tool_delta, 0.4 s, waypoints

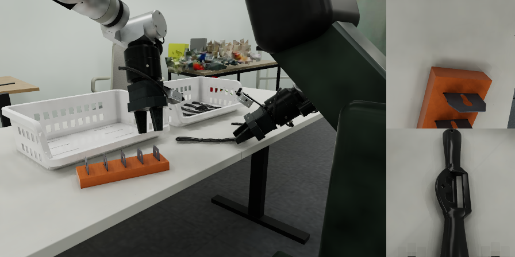R 135 290 845, -81 59 4, 5 0 100, 45. L -109 216 707, 12 94 -32, 66 -31 -69, 59. Camera 307, 0 30 95, 100 0 0

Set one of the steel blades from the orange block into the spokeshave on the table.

R500500500500500500501 L493527519533473519499
